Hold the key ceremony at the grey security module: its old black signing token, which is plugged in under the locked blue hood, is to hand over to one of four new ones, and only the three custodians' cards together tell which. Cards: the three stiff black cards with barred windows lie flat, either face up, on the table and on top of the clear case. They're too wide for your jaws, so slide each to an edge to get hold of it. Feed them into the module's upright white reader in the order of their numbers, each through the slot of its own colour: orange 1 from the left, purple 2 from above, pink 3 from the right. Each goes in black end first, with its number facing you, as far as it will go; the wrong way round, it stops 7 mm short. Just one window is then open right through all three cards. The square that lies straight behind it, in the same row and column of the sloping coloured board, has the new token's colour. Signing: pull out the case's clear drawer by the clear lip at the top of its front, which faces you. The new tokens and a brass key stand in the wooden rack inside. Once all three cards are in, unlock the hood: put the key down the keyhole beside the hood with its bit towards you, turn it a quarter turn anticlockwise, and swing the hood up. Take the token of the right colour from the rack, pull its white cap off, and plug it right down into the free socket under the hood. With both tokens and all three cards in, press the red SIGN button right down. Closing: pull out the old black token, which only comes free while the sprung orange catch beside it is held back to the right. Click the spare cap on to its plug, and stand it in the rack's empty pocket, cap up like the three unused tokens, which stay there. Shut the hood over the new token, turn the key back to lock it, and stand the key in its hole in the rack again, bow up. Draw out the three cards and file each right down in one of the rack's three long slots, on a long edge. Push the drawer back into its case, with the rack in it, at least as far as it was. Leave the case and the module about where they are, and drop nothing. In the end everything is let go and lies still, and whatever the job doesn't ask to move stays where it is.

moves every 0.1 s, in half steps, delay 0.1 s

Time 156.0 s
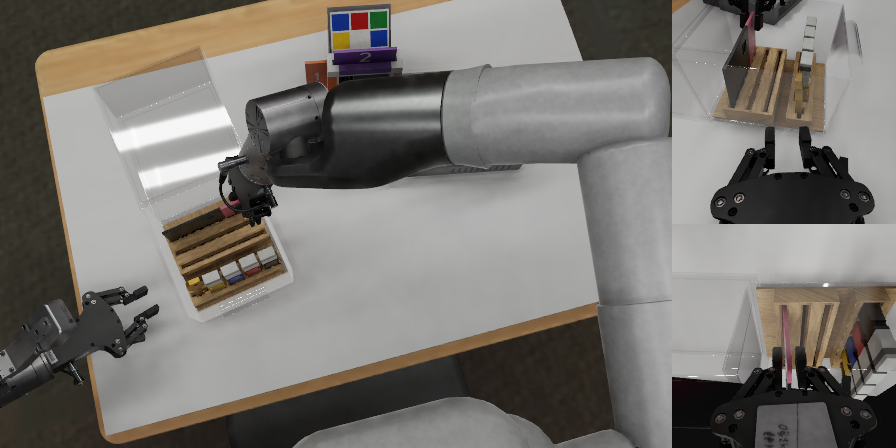C575 R468746318470595494541507409012e559650309 L440750288577534554558500418022e391665203

R499444492
R509434506499500504500
R523432518499500508500
R548432540498502514500
R566432555495504517500
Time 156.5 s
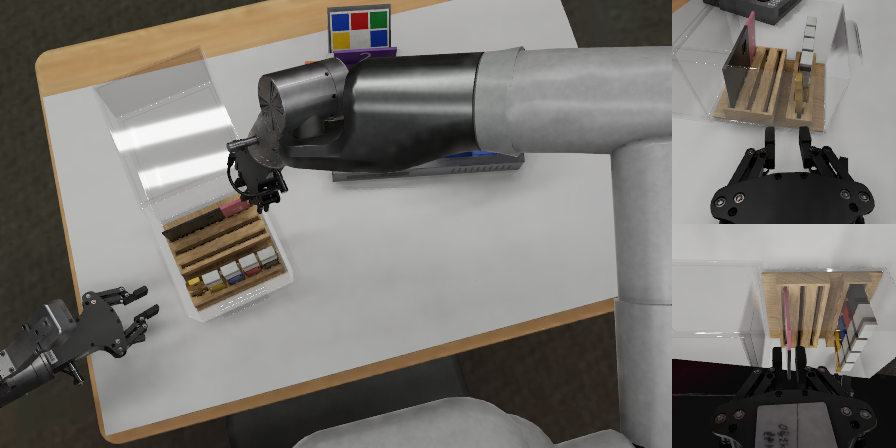C575 R473732321466594492540507409012e568644308 L440750288577534554558500418022e391665203

R578438566495508519500
R584442569494510521500
R588446567492512523500
R590450570492514523500
R590456572492516525500
